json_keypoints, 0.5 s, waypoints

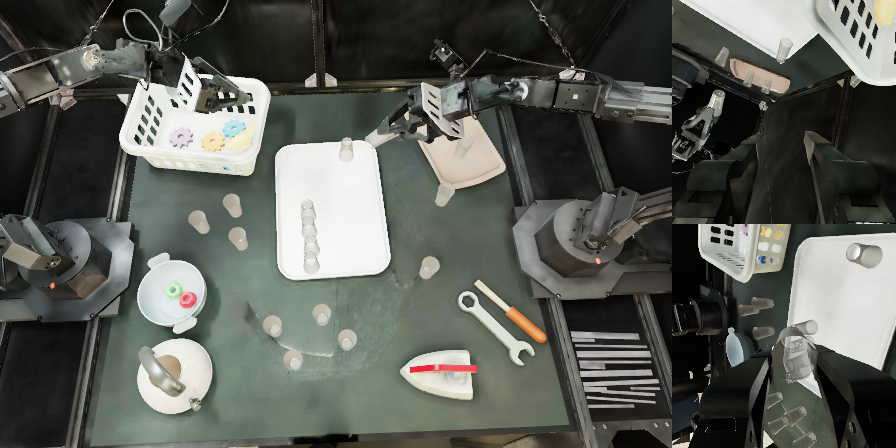R 155 -115 211, 17 78 -60, 16 -63 -76, 32. L 212 134 257, 27 -77 -57, 82 50 -29, 46. Camera -295 -3 842, 41 -2 -91, -5 -100 0
{"right": {"points": [135.1, -208.4, 283.1, 151.3, -98.8, 230.3, 159.6, -131.3, 190.8]}, "left": {"points": [179.9, 226.4, 325.6, 239.2, 150.0, 247.3, 185.4, 117.3, 266.1]}}

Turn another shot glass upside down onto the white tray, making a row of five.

{"right": {"points": [176.1, -183.4, 298.1, 194.4, -67.3, 264.5, 199.3, -88.9, 224.1]}, "left": {"points": [210.2, 241.8, 308.0, 262.8, 146.7, 247.4, 204.5, 124.1, 268.0]}}
